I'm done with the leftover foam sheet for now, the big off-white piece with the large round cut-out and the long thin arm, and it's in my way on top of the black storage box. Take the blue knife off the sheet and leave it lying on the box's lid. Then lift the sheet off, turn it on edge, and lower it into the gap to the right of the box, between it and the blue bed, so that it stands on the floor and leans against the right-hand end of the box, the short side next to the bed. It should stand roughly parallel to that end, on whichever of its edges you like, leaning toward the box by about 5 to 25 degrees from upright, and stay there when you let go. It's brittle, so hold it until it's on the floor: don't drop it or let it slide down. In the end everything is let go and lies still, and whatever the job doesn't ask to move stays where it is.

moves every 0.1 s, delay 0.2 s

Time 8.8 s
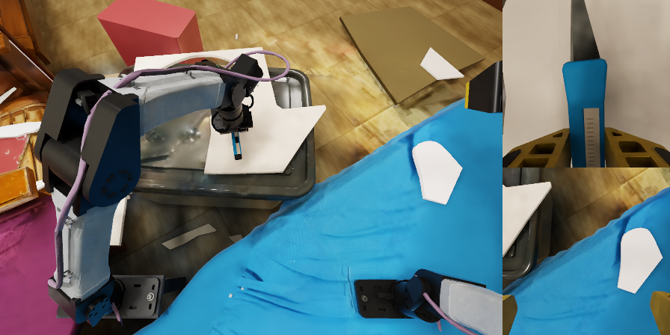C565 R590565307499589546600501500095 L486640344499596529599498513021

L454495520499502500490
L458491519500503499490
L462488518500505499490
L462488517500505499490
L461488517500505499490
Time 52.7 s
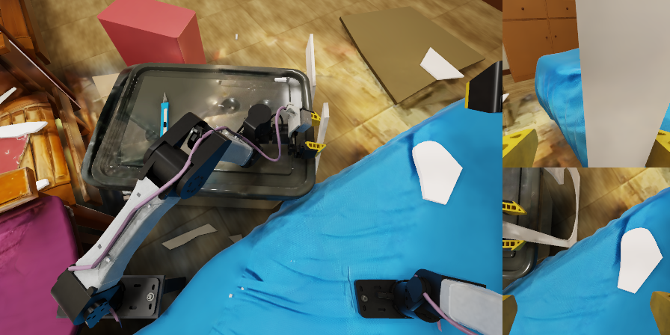C565 R590565307499589546600501500094 L549633333600496496496500400071

L464469507502501510500
L461465506502502511500
L465470502501503512500
L469479499499504512500
L480494495497504510500
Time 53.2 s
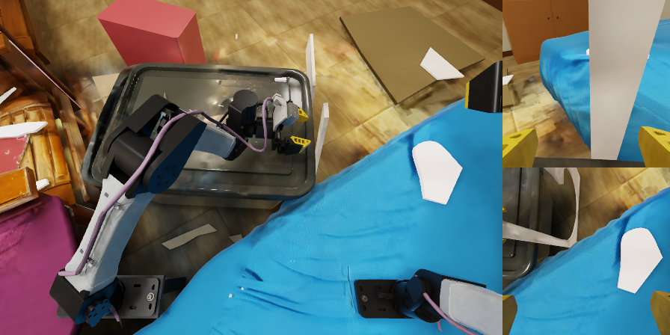C565 R590565307499589546600501500094 L536623336600508499499503400071

L488505492495504507500
L493509491494504505500
L495507491495504503500
L496502493496503502500
L496500494496503501500
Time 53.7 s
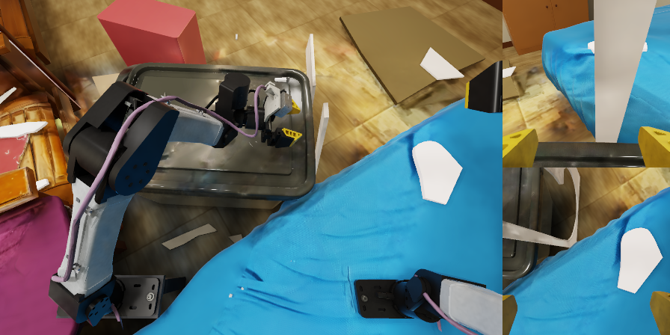C565 R590565307499589546600501500094 L532621336599515498497503400071

L497499495497503501500
L498496498
L498494500
L499493501
L500493502
